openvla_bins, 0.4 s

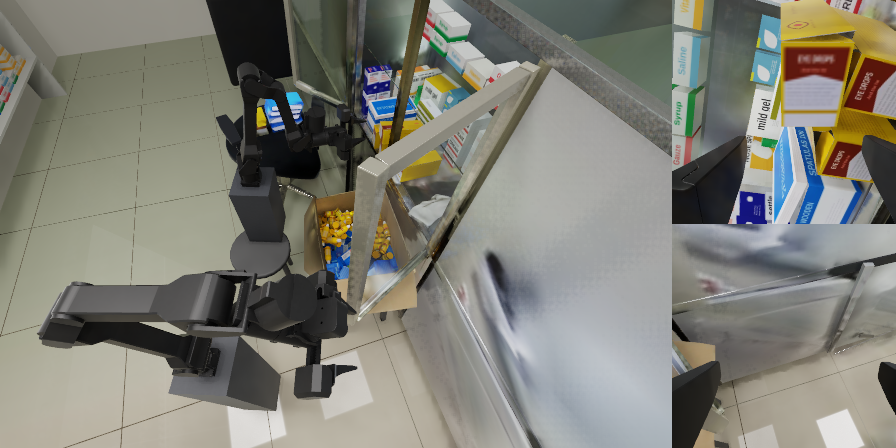R 23 193 513, 77 38 51, -2 82 -57, 86. L 93 -331 1072, 94 -23 26, 0 75 66, 62. Camera 824, 0 -56 -83

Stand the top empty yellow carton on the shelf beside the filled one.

128 128 128 128 128 128 255 133 130 132 126 128 129 183
